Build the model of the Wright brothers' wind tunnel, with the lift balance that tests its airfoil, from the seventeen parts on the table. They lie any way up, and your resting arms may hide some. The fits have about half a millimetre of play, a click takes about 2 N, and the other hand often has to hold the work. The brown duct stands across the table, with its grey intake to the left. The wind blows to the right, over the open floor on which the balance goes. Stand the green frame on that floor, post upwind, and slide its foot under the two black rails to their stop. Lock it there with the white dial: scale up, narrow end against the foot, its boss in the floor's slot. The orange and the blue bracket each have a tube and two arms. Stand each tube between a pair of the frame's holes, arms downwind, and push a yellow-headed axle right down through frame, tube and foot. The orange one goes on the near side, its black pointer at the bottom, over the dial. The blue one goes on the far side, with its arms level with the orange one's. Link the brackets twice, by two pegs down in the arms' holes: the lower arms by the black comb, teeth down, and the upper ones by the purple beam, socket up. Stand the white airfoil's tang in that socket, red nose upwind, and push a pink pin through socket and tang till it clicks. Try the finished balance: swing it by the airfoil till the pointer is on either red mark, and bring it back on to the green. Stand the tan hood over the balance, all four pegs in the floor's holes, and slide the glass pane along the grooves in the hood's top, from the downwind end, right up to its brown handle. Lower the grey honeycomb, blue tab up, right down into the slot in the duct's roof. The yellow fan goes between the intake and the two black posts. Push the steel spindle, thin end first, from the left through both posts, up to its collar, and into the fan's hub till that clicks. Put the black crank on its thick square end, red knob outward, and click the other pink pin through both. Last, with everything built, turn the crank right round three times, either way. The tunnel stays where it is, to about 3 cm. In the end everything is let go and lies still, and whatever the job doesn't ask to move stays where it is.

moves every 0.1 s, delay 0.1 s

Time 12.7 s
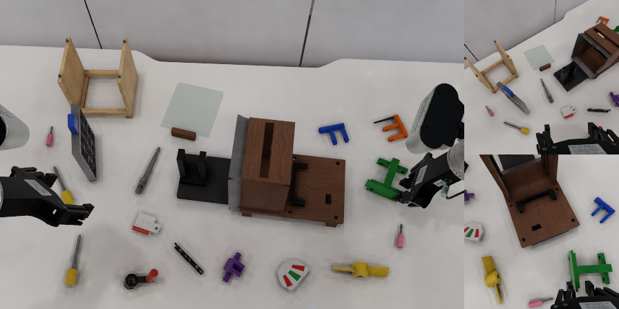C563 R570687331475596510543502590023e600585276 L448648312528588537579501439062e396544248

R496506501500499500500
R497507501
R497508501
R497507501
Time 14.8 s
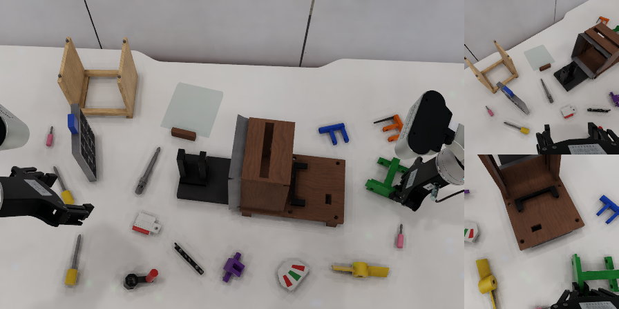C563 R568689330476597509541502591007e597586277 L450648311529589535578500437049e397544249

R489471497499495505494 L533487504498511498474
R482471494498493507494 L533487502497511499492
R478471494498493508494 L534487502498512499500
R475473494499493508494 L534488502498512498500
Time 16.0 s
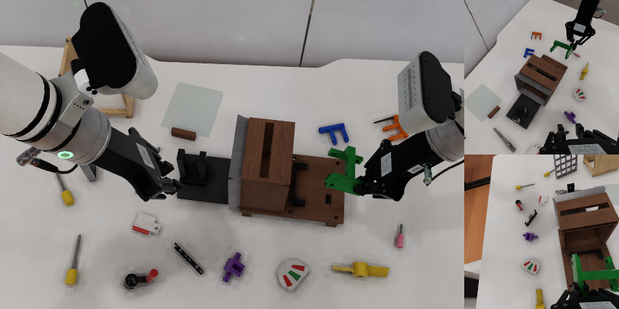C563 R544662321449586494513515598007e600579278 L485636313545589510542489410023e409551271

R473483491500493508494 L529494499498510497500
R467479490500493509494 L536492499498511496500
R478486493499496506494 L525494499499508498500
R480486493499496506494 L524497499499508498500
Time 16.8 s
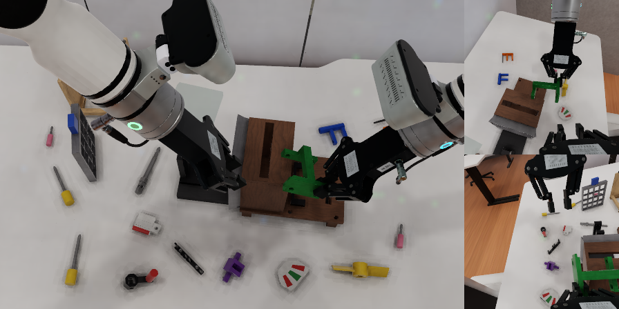C563 R527650315436576485496516599007e597580280 L505634313552585495517484403023e421558282

R489493496500498503494 L510502499
R490492497500498504494 L509503499500502499500
R490493497500498504494 L508504500
R492495498 L506504501500501499500
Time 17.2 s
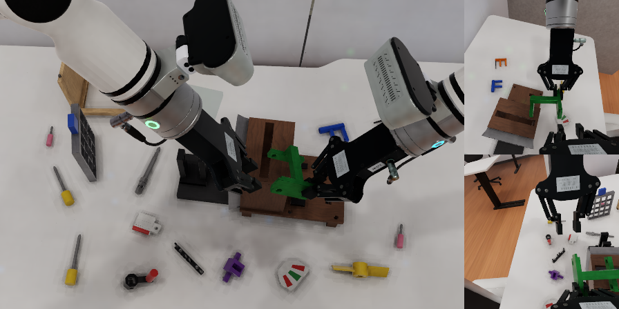C563 R523648314434573483493516598007e596580280 L508635312553585493514483402023e424560284

R492494498500498502494 L506503501
R492494498500498503494 L506503500500501499500
R493494498500499503494 L506503501
R494495498 L504503501500501500500
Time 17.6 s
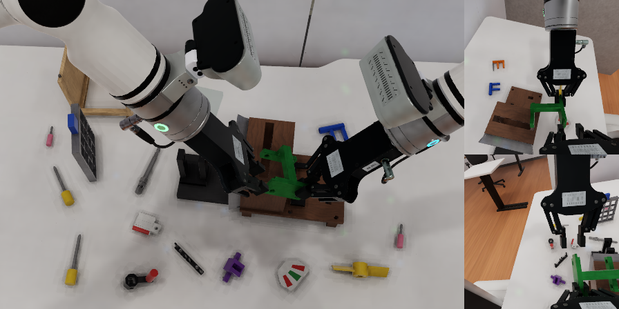C563 R521646313433572482490516598007e595580281 L510637312553584492512483402023e426561285

R496497498 L503501501
R498498500
hold
hold
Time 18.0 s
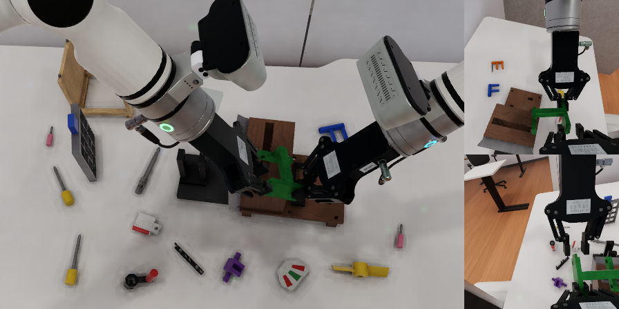C563 R520646312432571482490516598007e596580280 L511637312553584491511483402023e427562286

hold
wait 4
L502505499
L504509499501501499500
L505510499
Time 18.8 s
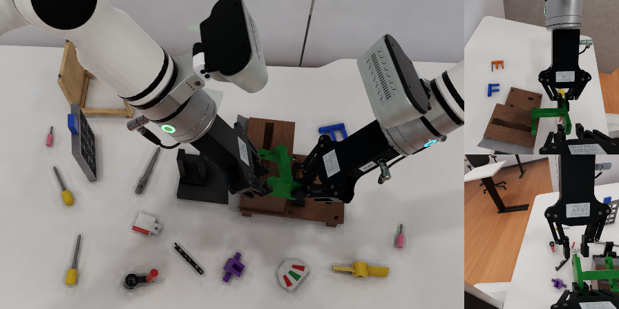C563 R520645313432571482490516598007e596580280 L512639312553584492510484402023e427562286

L504509498
L504506499
L503505500
L503506500
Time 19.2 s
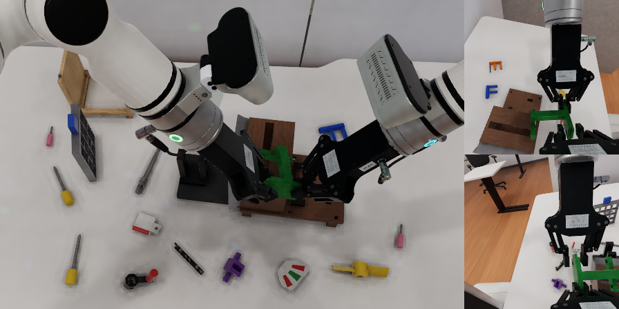C563 R520645313432571482490516598007e596580280 L513642312554584492510484402023e428565286

L504506499
L503505499
L502503500
hold
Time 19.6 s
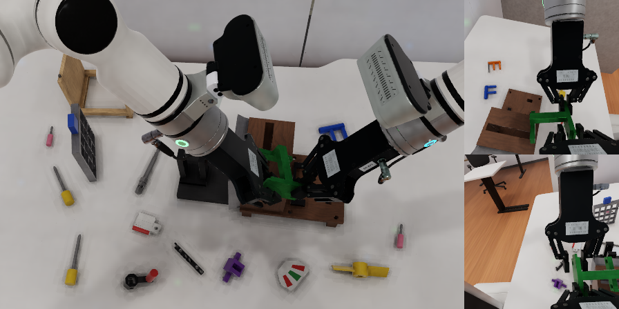C563 R520645313432571482490516598007e596580280 L514644312554584492510484402023e429566286

L500501500500499500493
L500501500500499500493
L500500500500500500480
L499499501500500500483
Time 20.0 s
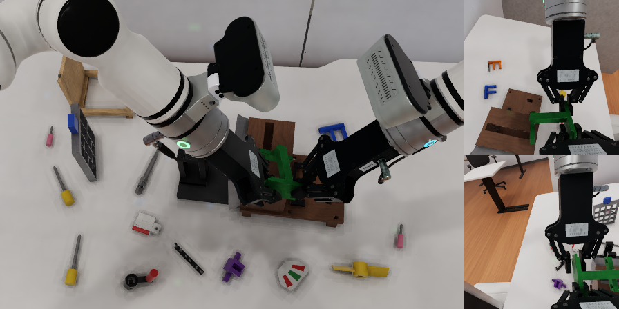C563 R520645313432571482490516598007e596580280 L514644312554584492510484402006e429566286

L499499501500500500494
L500499500500500500494
L500499500500500500494
hold
R500501500500500500514
R500501500500500500510
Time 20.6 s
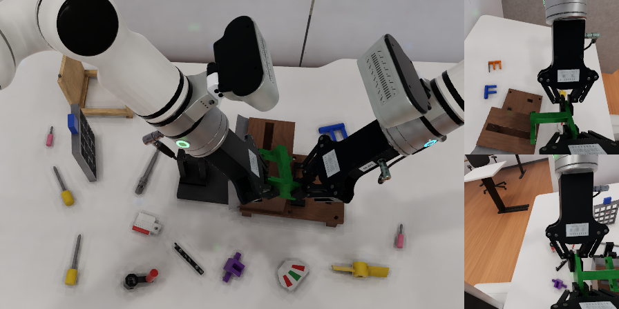C563 R520645313432571482490516598009e595580281 L514644312554584492510484402007e429566286

R501501500500499500506
hold
hold
hold
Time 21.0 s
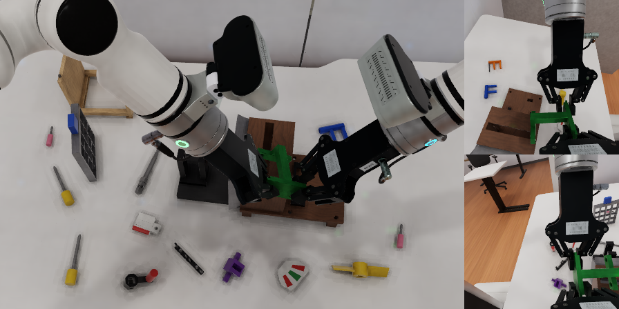C563 R520645313432571481490516598016e595580281 L514644312554584492510484402007e428566286

R508490502 L500498498505506498494
R518481504 L499496496509512496494
R517481499504495503500 L497497496510513496494
R513486491507490506500 L496499494510513497494
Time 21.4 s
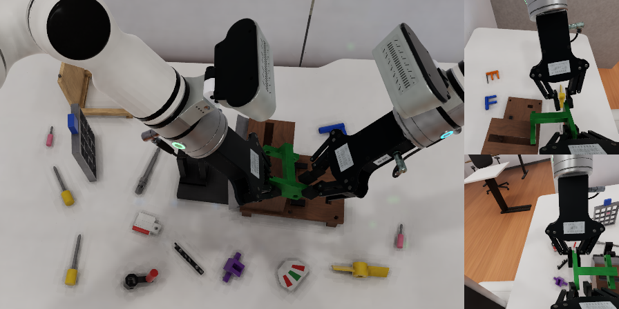C563 R525640312431570480485514598016e597578280 L515642311556582494496495400007e426566285

R509489485508488508540 L496499492510514497494
R507490482509487508540 L497497495510513497494
R507489482509487509532 L497497495510513497494
R507488483509488509513 L498496495511513496494
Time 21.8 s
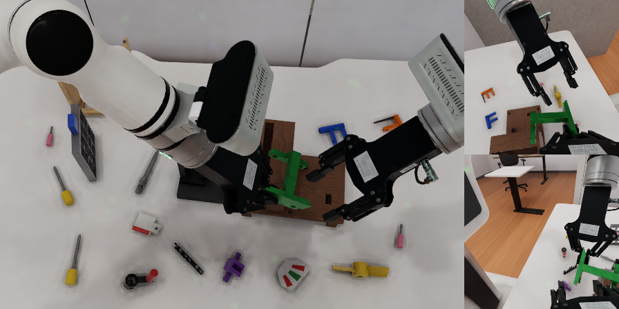C563 R527635305427564475465497594057e602579278 L514640308558581494474512404007e423567282

R507488483509488509505 L497497495511512496494
R507487483510487509500 L497497495511512497494
R506486484510488510500 L497497495511512497494
R506485485510489510500 L498497495511512497494
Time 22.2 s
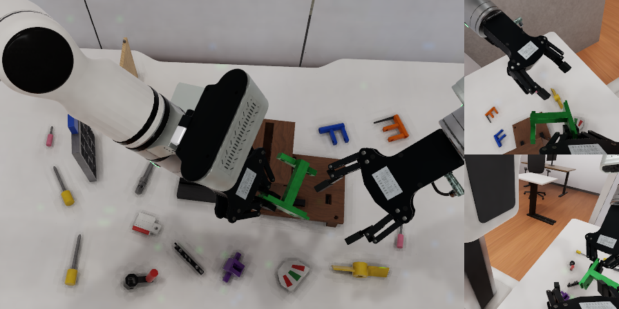C563 R530629299424557469450477583061e605580275 L514638305561579496457529415007e419568280

R506485486510489510500 L497497495511512497494
R506484487510489510500 L497496495512513497494
R504482491510489510500 L497497495512512497494
R502480494511489511500 L498497495511512497494
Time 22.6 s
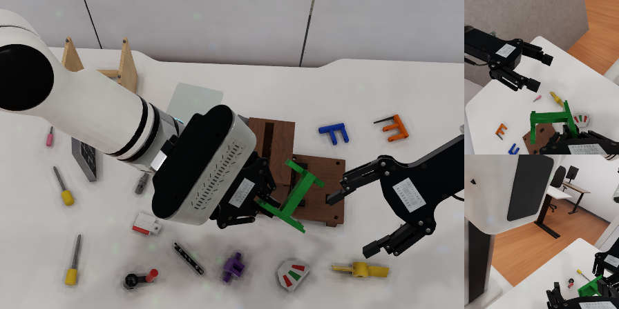C563 R532623293421550464441457569061e606580274 L513636303564577498443546432007e416569277

R498484505511490511500 L498497495511512497494
R496489513510490511500 L497497494512512497494
R490496511508492509500 L497497494512511497494
R486501505505495506500 L497497495511510498494
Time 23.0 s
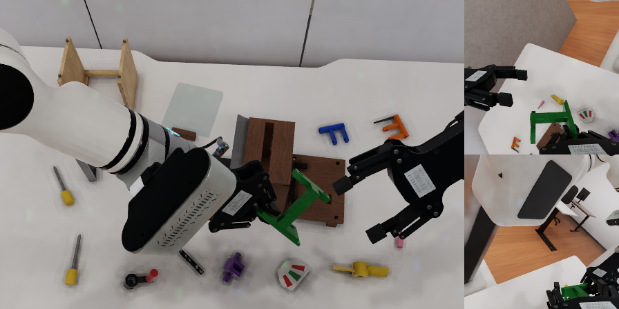C563 R530618297419543460442438552061e600578279 L513634300567575499434559453007e413570274

R491503502502497503500 L498499497507506499494
R497502501 L499498497508507498494
L499496496511511497494
L498499497506506499494
